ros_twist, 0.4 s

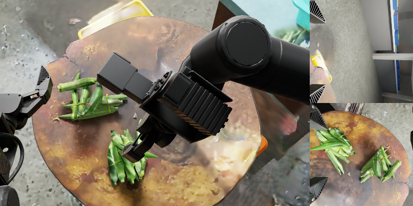R 377 -15 299, 21 27 -94, 74 -68 -2, 90. L 580 214 294, 94 -17 -29, -18 -98 0, 108. Camera 148 11 957, 39 -9 -92, -21 -98 0

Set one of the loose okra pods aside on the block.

right_twist: {linear: {x: -0.036, y: 0.036, z: -0.004}, angular: {x: -0.11, y: 0.11, z: 0.12}}
right_gripper: {position: 0.090}
left_twist: {linear: {x: 0.000, y: 0.000, z: 0.000}, angular: {x: 0.00, y: 0.00, z: 0.00}}
left_gripper: {position: 0.108}
